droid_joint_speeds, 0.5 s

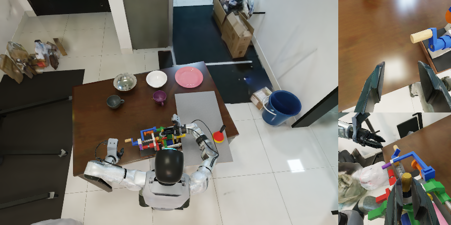R joints -66 -37 62 34 69 16 64, 314 44 182, -10 98 -17, 93 3 -37, 14. L joints 2 120 -73 -34 -95 -43 2, 204 298 149, 78 -5 -62, -6 -100 0, 49. Camera -181 -16 1235, 51 3 -86, 7 -100 0

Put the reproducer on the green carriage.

[-0.01, 0.01, 0.00, 0.02, 0.00, 0.00, 0.00, 1.00, 0.00, 0.00, 0.00, 0.00, 0.00, 0.00, 0.00, 0.38]
